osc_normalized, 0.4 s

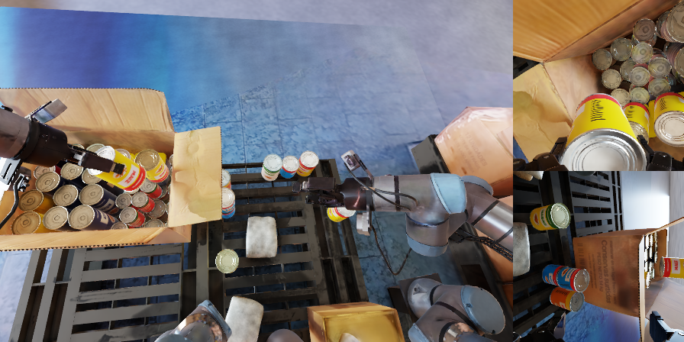R 367 34 527, 30 78 -56, 16 53 83, 87. L 490 479 570, 5 -45 -89, 53 77 -36, 73. Camera 208 215 1102, 38 -13 -92, -17 -98 7

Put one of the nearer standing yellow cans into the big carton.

[0.043, -0.617, -0.363, -0.496, 0.162, 0.021, -0.99, 0.003, 0.005, -0.532, 0.278, -0.104, 0.026, 0.25]
